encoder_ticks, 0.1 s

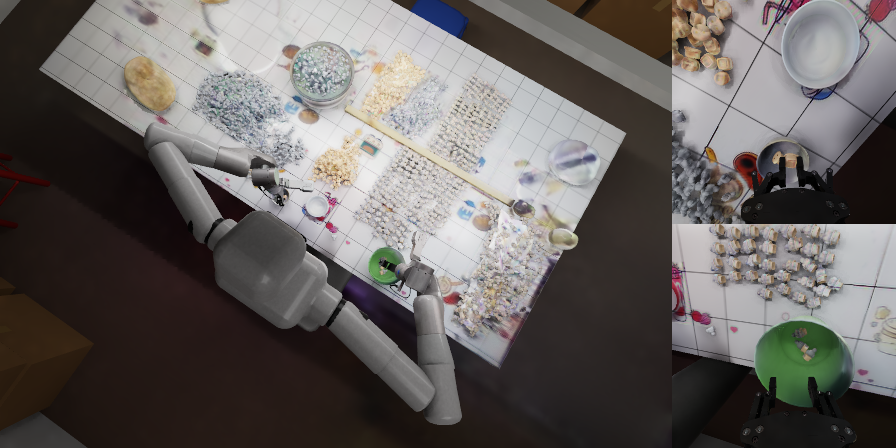R joints 51 101 -72 -133 138 54 -38, 208 -296 155, 0 23 -97, 9 -97 -23, 41. L joints -93 66 127 -131 -97 57 24, 222 213 60, 0 -7 -100, -82 -58 4, 14. Camera 110 -128 1303, 11 7 -99, 54 -84 0
2631,3196,1226,534,3616,2668,1620,41,994,2801,3490,556,948,2700,2322,14

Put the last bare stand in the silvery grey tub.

2631,3196,1226,534,3616,2668,1620,42,1005,2803,3501,572,983,2689,2298,0
